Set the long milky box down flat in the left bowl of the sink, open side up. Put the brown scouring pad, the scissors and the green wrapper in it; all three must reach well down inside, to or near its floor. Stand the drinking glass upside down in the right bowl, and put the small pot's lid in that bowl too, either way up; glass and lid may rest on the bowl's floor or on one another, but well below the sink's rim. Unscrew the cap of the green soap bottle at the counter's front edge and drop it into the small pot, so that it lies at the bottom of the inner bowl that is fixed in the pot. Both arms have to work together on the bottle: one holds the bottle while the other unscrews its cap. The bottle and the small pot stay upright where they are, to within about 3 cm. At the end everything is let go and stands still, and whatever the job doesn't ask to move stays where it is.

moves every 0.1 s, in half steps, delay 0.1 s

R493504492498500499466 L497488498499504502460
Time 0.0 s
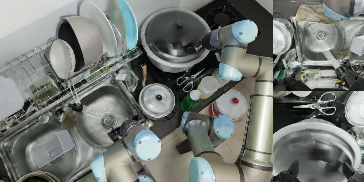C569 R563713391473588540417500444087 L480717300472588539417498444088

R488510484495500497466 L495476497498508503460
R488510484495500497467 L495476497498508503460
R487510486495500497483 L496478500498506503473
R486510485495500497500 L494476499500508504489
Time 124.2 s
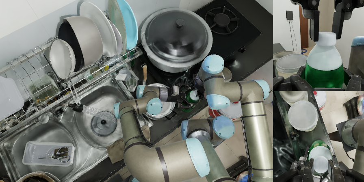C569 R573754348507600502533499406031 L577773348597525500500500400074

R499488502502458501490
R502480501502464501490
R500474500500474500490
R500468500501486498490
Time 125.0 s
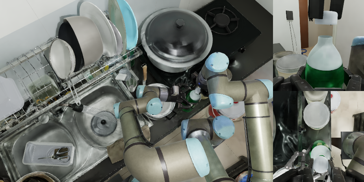C569 R573747348506600504556500417031 L577773348597525500500500400074

R501490503
hold
hold
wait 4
L500500500500500500514
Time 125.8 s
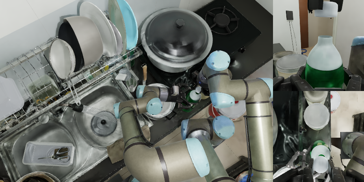C569 R573745348506600504556500417031 L577773348597525500500500400074

L500498500500500500514
L500498500500500500514
L500498500500500500510
hold
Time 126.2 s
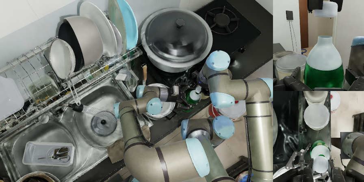C569 R573745348507600504556500417031 L577773348597525500500500400088

hold
L486498501501496503500
L442496504502488508500
L389494505504478514500
L344494502505468519500
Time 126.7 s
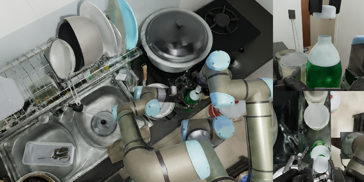C569 R573745348507600504556500417031 L571772348596528505505501400088

L323500490505462524500
L323508478503458527500
L341514470501462526500
L374516471499468522500
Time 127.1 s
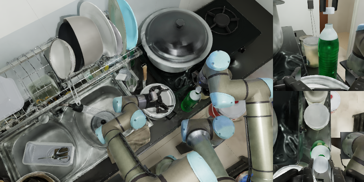C569 R573745348507600504556500417031 L540773346587542528528506404088

L420512479499478513500
L467506490499490506500
L493502496
hold
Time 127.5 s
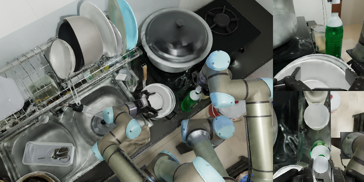C569 R573745348507600504556500417031 L526774343579549538539508408088

hold
hold
hold
L461490519503490506500
L368462553509468521500
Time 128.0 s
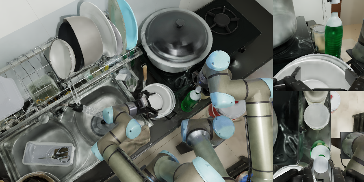C569 R573745348507600504556500417031 L525774343578549538539509408088

L281432574515450534500
L293430558513452533500
L388460525508474518500
L471488506502492504500
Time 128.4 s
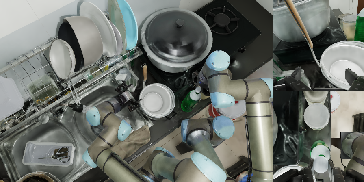C569 R573745348507600504556500417031 L492764353554558561559525423088

hold
hold
hold
hold
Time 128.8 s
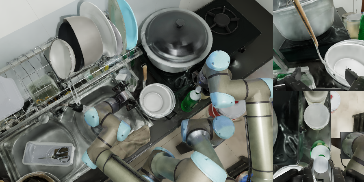C569 R573745348507600504556500417031 L492764353555557561560524424088

L499502502
L494508506500498500500
L487516511498494499500
L482526515498492496500
L477534519499490495500
L475540523500488493500
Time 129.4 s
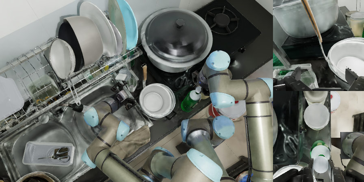C569 R573745348507600504556500417031 L489767356553557563563523426088

L473546523500484493500
L473550523499482490500
L473554523499482490500
L475554523500482488500
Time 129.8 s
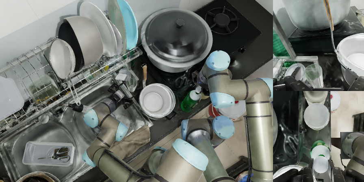C569 R573745348507600504556500417031 L484775360549555568571520432088

L480554518500482488500
L485552514500482488500
L490550510501482487500
L493548508501482487500
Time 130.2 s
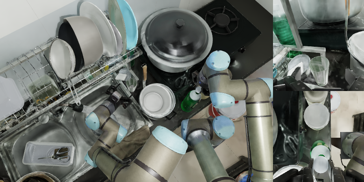C569 R573745348507600504556500417031 L480786364544551574580514442088

L498544503501482487500
L502540501501484487500
L505534499501486487500
L509530496501486487500
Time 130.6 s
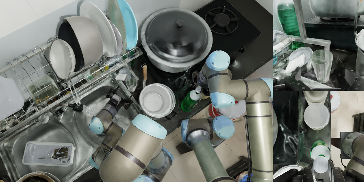C569 R573745348507600504556500417031 L480792364541547578586509450088

L510524494503488488500
L513520494503490488500
L510514494502492489500
L510512494500492493500
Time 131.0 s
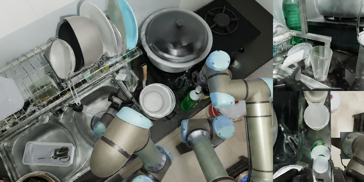C569 R573745348507600504556500417031 L482797363538542582590502457088

L507508495500494496500
L506506497
L505502499
hold
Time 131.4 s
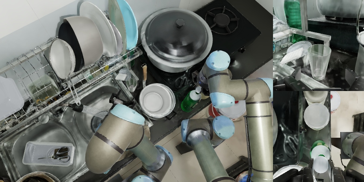C569 R573745348507600504556500417031 L483798363537542583591501459088

hold
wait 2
R492502502
R470502512501500503490
R438506524501500505490
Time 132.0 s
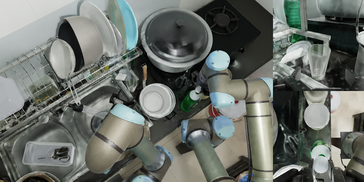C569 R572745349506600504556500417031 L483798363537542583591500459088

R405510528501500510490
R381516521501500510490
R368520509500502512490
R370522494499502509490
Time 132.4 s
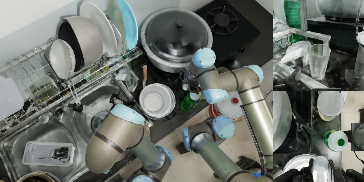C569 R551748353500600505556504417031 L483798363537542583591500459088

R389520484498500508490
R426514485
R466506492
R492502498
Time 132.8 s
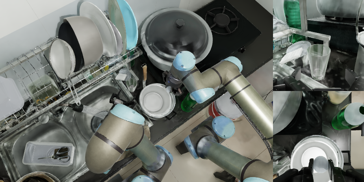C569 R536751351497600504556505417031 L483798363537542583591500459088

hold
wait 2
R491516504500504500490
R472558509498514499490
R448614509495524497490
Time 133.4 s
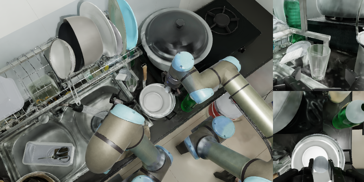C569 R535752351497600504554505416031 L483798363537542583591500459088

R438658499494532494490
R442670485495534493490
R458652473497532494490
R476604474498522496490
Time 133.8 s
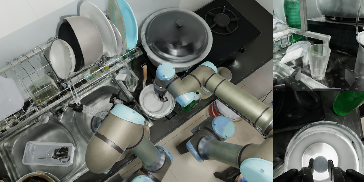C569 R525779351500600502537501407031 L483798363537542583591500459088

R490548485499510497490
R499512495
hold
hold
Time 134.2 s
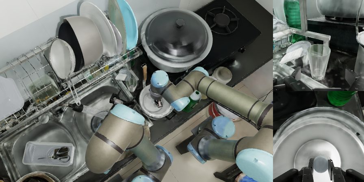C569 R522789348502600501530500405031 L483798363537542583591500459088

hold
R500500500500500500516
R500498500500500500516
R500498500500500500516
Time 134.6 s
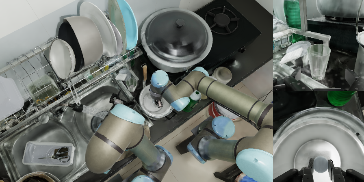C569 R523789348502600501530500405033 L483798363537542583591500459088

R500498500500500500510
hold
hold
hold
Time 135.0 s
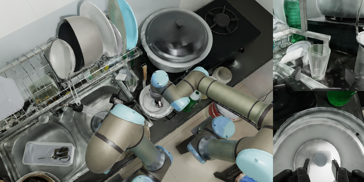C569 R523789348502600501530500405046 L483798363537542583591500459088

hold
hold
R500492500 L501506510498498499477
R500484500 L504512521497498501477
R500480500 L505516524495496501477
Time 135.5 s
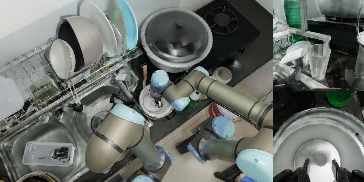C569 R523788348502600501530500405046 L483798364536542583592500460080

R500478500 L505516524495498501493
R500478500 L505518524495496501500
R499478502 L505516524495498501500
R500480500 L509516521
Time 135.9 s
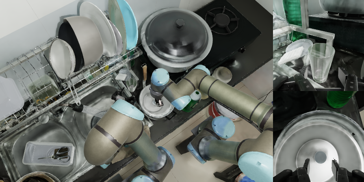C569 R523784348502600501530500405046 L484801368534545582592500462065

R500480500 L507514520497498501500
R500480500 L508514523
R500488500 L504510514
R500488500 L505508512
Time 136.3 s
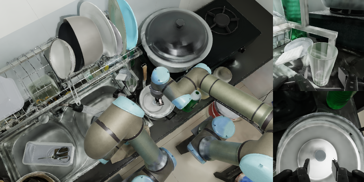C569 R523780348502600501530500405046 L485803372533547582593500463065

R500486500 L505508512
R500484500 L507510516
R500486500 L505510515
R500492500 L502508508
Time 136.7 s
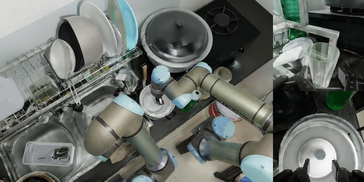C569 R523778348502600501530500405046 L486805374533547582593500463065

R500492500 L502506508
R500492500 L502506508
R500488500 L503508511
R500490500 L504508509
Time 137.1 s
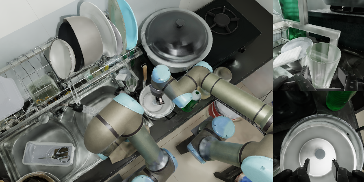C569 R523776348502600501530500405046 L487806376533547582593500463065

R500492500 L504506509
R500492500 L503506506
R500492500 L500506507
R500494500 L501506505
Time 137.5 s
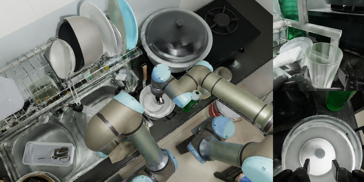C569 R523774348502600501530500405046 L488807378533547582593500463065

R500496500 L501502503
R500496500
R500494500
R499494502
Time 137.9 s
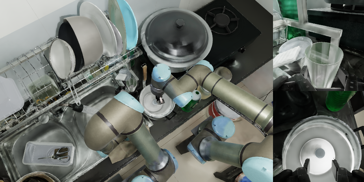C569 R523773348502600501530500405046 L488807378533547582593500463065

R499494502
R500496500
R500496500
R500494500
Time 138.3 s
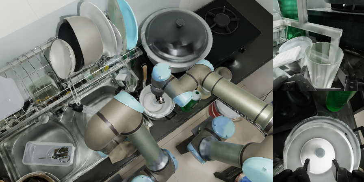C569 R523772348502600501530500405046 L488807378533547582593500463065

R500494500
R500494500
R500494500
R500496500
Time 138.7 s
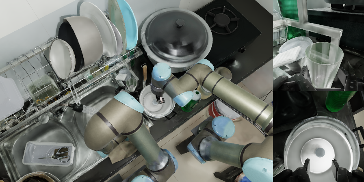C569 R522771348502600501530500405046 L488807378533547582593500463065

hold
hold
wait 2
L500500500499500502460
L500500500499500502460
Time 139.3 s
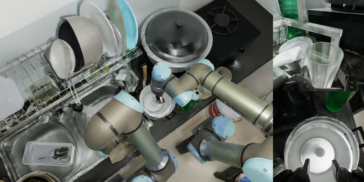C569 R523771348502600501530500405046 L488807378533547582593500463065

L502500501500500500460
L502500501500500500460
L502500501500500500460
L502500501500500500460
